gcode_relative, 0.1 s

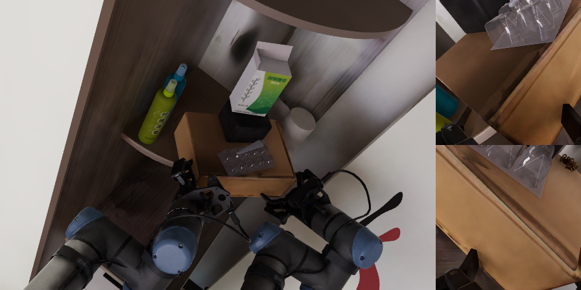R 380 -474 519, 83 18 -53, 47 -72 50, 88. L 393 -264 524, 76 -50 -42, -65 -60 -47, 88. Camera -125 197 1415, 51 -44 -74, -22 -90 38

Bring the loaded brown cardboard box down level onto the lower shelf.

T1 G91 G1 X-5.9 Y0.2 Z0.3 A0.0 B0.0 C0.0 S87.3
T2 G91 G1 X-6.2 Y0.2 Z0.2
